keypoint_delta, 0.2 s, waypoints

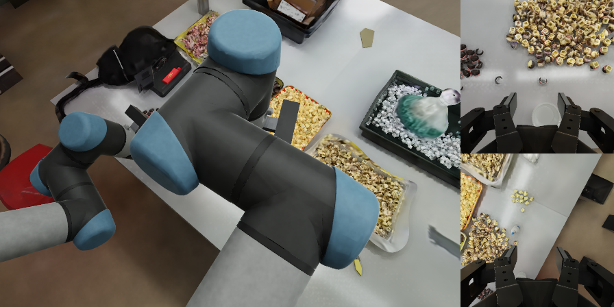R 16 502 238, 0 100 0, -28 0 -96, 50. L -200 739 386, 30 90 32, 73 0 -68, 54. Camera 822, 0 89 46, 100 0 0

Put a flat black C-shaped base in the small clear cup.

R500501500498500496502500505 L518474532459520449453520455
